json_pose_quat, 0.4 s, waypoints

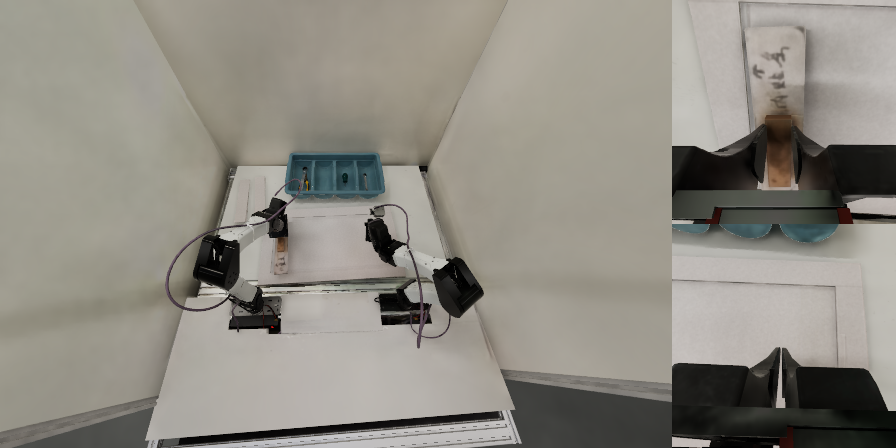R 309 -186 101, 87 4 -49, 5 -100 1, 3. L 309 227 63, 43 6 -90, 7 -100 -3, 29. Camera -181 -1 968, 51 -3 -86, -3 -100 1
{"right": {"position": [0.309, -0.186, 0.101], "rotation": [0.011, -0.862, -0.024, -0.506], "gripper": 0.003}, "left": {"position": [0.309, 0.227, 0.063], "rotation": [0.022, -0.974, -0.033, -0.222], "gripper": 0.029}}

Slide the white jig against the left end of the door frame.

{"right": {"rotation": [0.012, -0.862, -0.024, -0.506]}, "left": {"position": [0.322, 0.231, 0.059], "rotation": [0.005, -0.971, -0.007, -0.239], "gripper": 0.000}}
